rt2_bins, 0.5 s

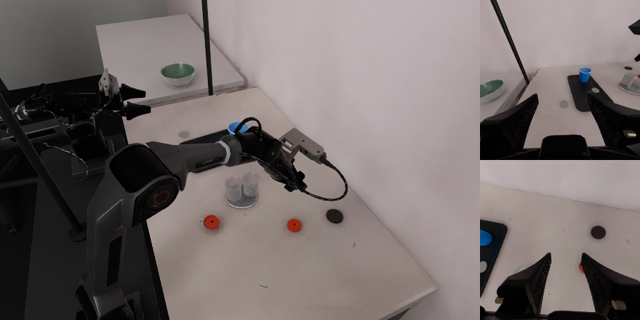R 475 -149 121, 53 17 -83, 27 -96 -3, 54. L 184 294 165, 97 0 -26, 0 -100 -1, 94. Camera 142 -600 702, 29 67 -69, 92 -39 0

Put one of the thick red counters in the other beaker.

0 125 95 101 121 138 115 112 128 128 128 128 128 128 0
